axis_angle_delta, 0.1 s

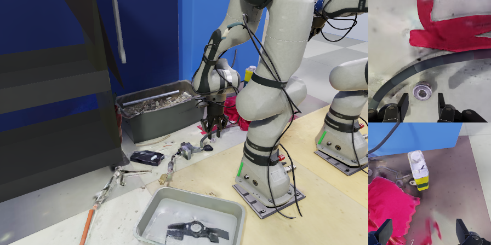R 347 -276 383, 47 -2 -88, 0 -100 2, 89. L 276 234 32, -17 9 -98, -2 -100 -9, 45. Camera -510 787 724, 75 -38 -54, -45 -89 0

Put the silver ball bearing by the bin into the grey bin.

left position: 0.2 0.4 -1.0; rotation: 0.98 -0.17 -0.11 0.2; gripper: 4.5
